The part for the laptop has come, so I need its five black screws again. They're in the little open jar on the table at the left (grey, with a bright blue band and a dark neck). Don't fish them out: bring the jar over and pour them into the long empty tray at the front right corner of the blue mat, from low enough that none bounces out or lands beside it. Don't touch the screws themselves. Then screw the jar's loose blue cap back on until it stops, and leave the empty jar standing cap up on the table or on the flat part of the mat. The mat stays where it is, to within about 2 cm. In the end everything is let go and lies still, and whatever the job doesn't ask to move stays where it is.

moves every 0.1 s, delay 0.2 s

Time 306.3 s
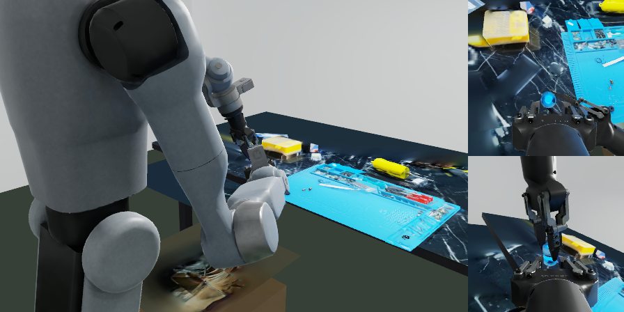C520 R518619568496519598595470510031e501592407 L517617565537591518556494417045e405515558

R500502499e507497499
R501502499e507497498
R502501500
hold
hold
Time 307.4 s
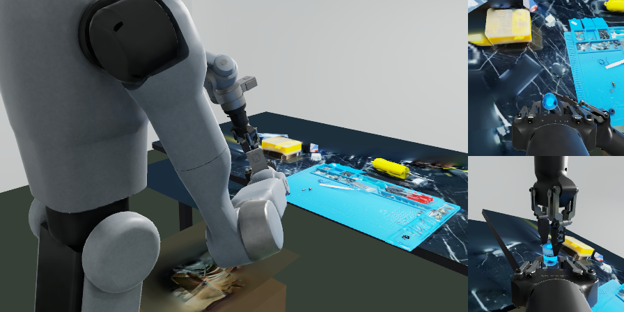C520 R519620568496518598594466509031e503591407 L517616566534592517558494419036e408513557

L501500499502509501500e505489499
L502500499506517503500
L502501499511531506506
L502502499515543508500
L501501500516546509500e518468493
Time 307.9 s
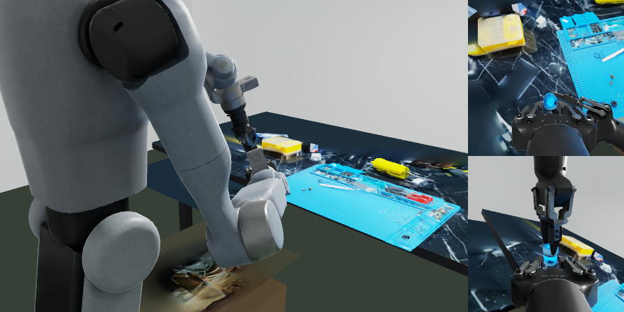C520 R519620568497518598594466509031e504591407 L517616566534592517540502409032e410508557

L500500500517546509500e522463490
R498498500 L500499500517546509500
R498498500 L500498500517546509500
L500498499516546508500
L501499498516547508500
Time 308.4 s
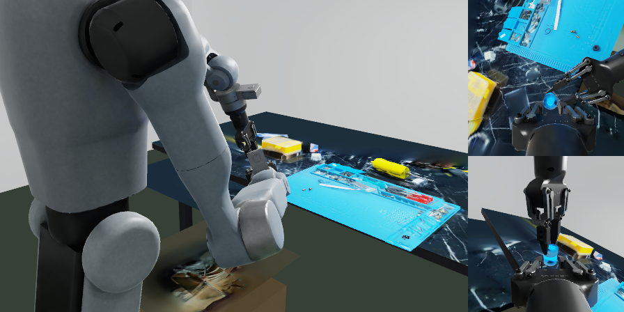C520 R520620568497518598594466509031e504591407 L518617567533593517455532416032e420494552

L501499497517547509500
L500499497517547509500
L500498497516547509500e510489491
L500499496516547509500e506494494
R501502500 L501499495516546509500
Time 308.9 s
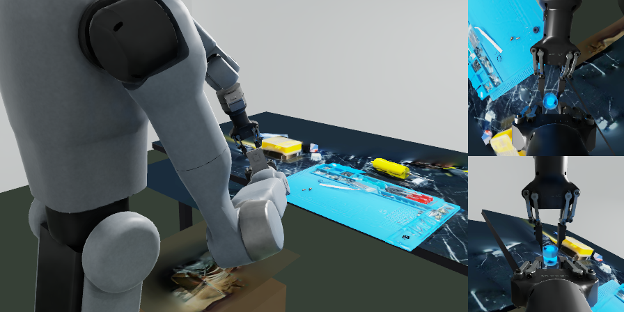C520 R519620568496517598594466509031e504591407 L518616568533593518406535495032e430482545

R502502500 L500499496516546509500
R501502500 L500500496509526505500e502498498
L500500497502506501500e494504505
R501502500 L501500497
L500500497
